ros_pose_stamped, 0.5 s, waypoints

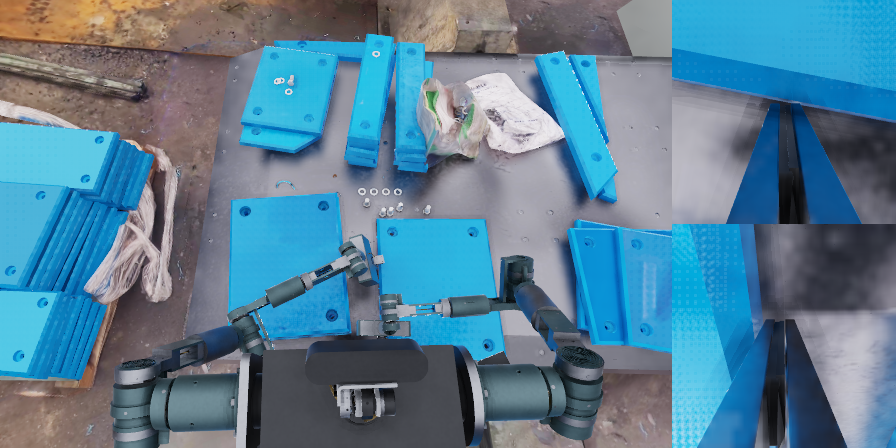R 180 -106 38, 10 1 -100, 5 100 2, 0. L 387 -104 29, 4 -36 -93, -99 -16 2, 0. Camera 27 42 1396, 36 -2 -93, -3 -100 1
right_pose: {position: {x: 0.1801, y: -0.1056, z: 0.0383}, orientation: {x: 0.026, y: 0.998, z: 0.006, w: 0.049}}
right_gripper: {position: 0.0000}
left_pose: {position: {x: 0.3874, y: -0.1044, z: 0.0290}, orientation: {x: 0.751, y: -0.635, z: 0.133, w: 0.124}}
left_gripper: {position: 0.0000}

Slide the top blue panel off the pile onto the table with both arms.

right_pose: {position: {x: 0.1754, y: -0.1295, z: 0.0383}, orientation: {x: 0.022, y: 0.999, z: 0.001, w: 0.049}}
left_pose: {position: {x: 0.3827, y: -0.1263, z: 0.0290}, orientation: {x: 0.745, y: -0.627, z: 0.163, w: 0.156}}
